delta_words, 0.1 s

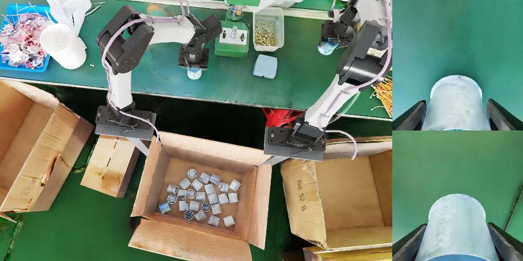R 471 870 535, -1 100 -1, 99 0 -12, 51. L -6 946 490, 2 100 2, 99 -2 -13, 51. Camera 1702, 0 97 25, 100 0 0

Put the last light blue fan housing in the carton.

R right 0 close 26 L left 6 up 16 near 7 tipnear 2 ccw 1 tipleft 2 close 26
